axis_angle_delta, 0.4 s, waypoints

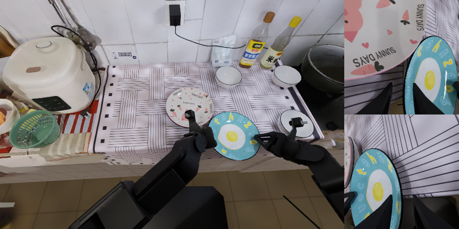R 418 -297 30, 58 43 -69, -15 -78 -61, 30. L 436 -106 28, 50 -53 -69, 1 -79 61, 30. Base. Camera 219 27 572, 49 0 -87, 0 -100 -1

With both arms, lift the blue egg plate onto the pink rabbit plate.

right rotation: -0.68 0.38 -0.63 0.5; gripper: 1.6
left position: 0.1 -0.1 0.1; rotation: 0.79 0.07 0.60 0.6; gripper: 1.6
base: 0.0 0.0 0.0
